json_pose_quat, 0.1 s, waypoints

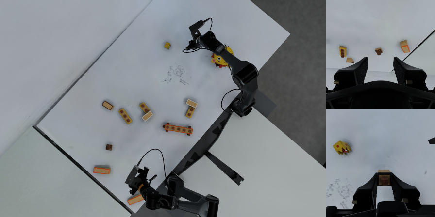R 435 -381 52, 23 -4 -97, -28 -96 -2, 31. L 213 366 168, 56 10 -82, -18 98 -1, 54. Camera 284 52 1340, 3 -3 -100, -75 -66 0
{"right": {"position": [0.435, -0.381, 0.052], "rotation": [0.005, 0.983, -0.144, 0.116], "gripper": 0.031}, "left": {"position": [0.213, 0.366, 0.168], "rotation": [0.297, -0.088, 0.951, 0.023], "gripper": 0.054}}

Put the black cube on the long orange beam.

{"right": {"position": [0.430, -0.326, 0.061], "rotation": [0.006, 0.986, -0.126, 0.113], "gripper": 0.000}, "left": {"rotation": [0.297, -0.083, 0.951, 0.023], "gripper": 0.055}}
